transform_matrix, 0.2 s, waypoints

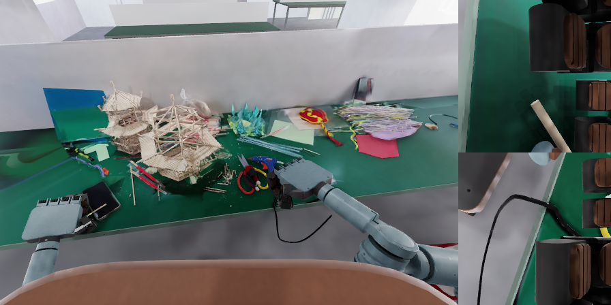R 371 -160 99, -19 2 -98, -98 -4 19, 24, tips -72 -78 104, -74 -110 111, -52 -122 109, -14 -81 62, 5 -92 53. L 361 483 7, 14 22 -97, 79 57 25, 16, tips -70 84 98, -69 108 105, -48 121 105, -12 82 61, 8 91 52. Base. Camera 57 -2 597, 72 -1 -70, -1 -100 0
right matrix: 0.039 -0.981 -0.189 0.371 -0.999 -0.044 0.023 -0.160 -0.031 0.188 -0.982 0.099; gripper: 0.024; thumb: -0.072 -0.078 0.104; index: -0.074 -0.110 0.111; middle: -0.052 -0.122 0.109; ring: -0.014 -0.081 0.062; little: 0.005 -0.092 0.053
left matrix: -0.601 0.786 0.143 0.361 0.794 0.567 0.220 0.483 0.092 0.246 -0.965 0.007; gripper: 0.016; thumb: -0.070 0.084 0.098; index: -0.069 0.108 0.105; middle: -0.048 0.121 0.105; ring: -0.012 0.082 0.061; little: 0.008 0.091 0.052
base: 0.000 0.000 0.000

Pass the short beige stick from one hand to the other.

right matrix: 0.040 -0.981 -0.188 0.370 -0.999 -0.045 0.023 -0.160 -0.031 0.187 -0.982 0.099; thumb: -0.072 -0.077 0.105; ring: -0.014 -0.082 0.062
left matrix: -0.622 0.772 0.134 0.361 0.778 0.588 0.221 0.481 0.091 0.242 -0.966 0.006; thumb: -0.071 0.084 0.098; little: 0.008 0.091 0.053
